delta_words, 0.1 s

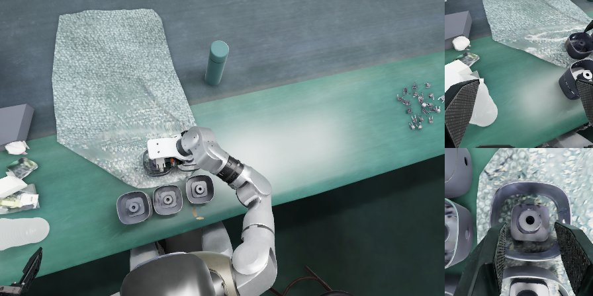R -63 774 144, -59 79 -14, -20 2 98, 39. L -305 589 -69, 11 58 81, 99 -6 -9, 82. Camera 847, 14 96 23, 99 -14 0

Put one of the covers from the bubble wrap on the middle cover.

R left 14 down 26 near 1 tipright 1 close 1 L right 0
